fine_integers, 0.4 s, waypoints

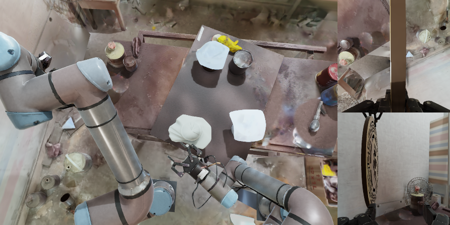R 235 258 1128, 60 80 -7, 80 -60 0, 76. L 413 720 1449, 22 32 -92, -82 57 0, 19. Camera 172 278 2103, 23 2 -97, 9 -100 0
23549,25795,112839,-17297,-8622,-16157,7629,41289,71966,144901,-12939,24600,2658,1931

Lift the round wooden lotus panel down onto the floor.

23516,25725,112793,-17315,-8644,-16151,7597,41446,87665,135600,-11224,24525,2717,26
